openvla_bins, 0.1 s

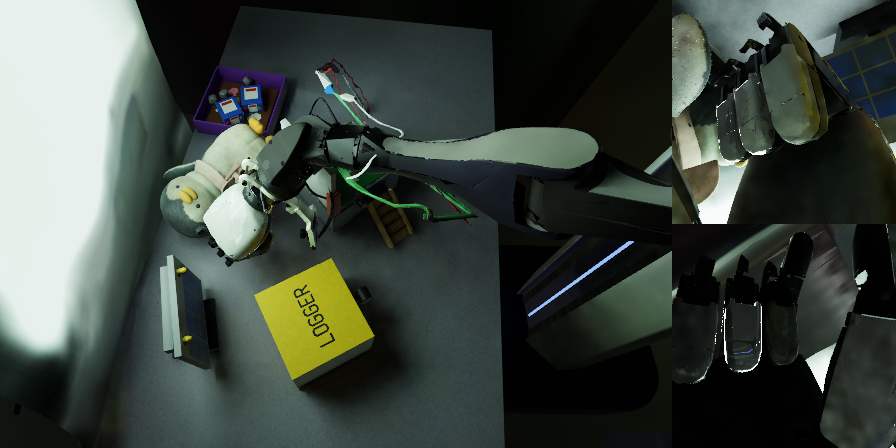R 67 -560 795, -23 26 94, 85 53 6, 35, tips 41 102 69, 45 43 74, 24 75 5, 38 73 -10, 51 70 -25. L -147 -6 743, -33 -23 91, -71 70 -8, 19, tips 35 -91 73, 37 -46 76, 22 -73 12, 37 -72 -1, 51 -71 -14. Camera 678, 0 -46 -89

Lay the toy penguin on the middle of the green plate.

128 128 128 128 128 128 106 128 128 128 128 128 128 128 128 128 128 128 128 128 128 128 128 128 126 128 128 128 0 128 128 128 128 128 128 128 128 128 128 128 128 128 128 128
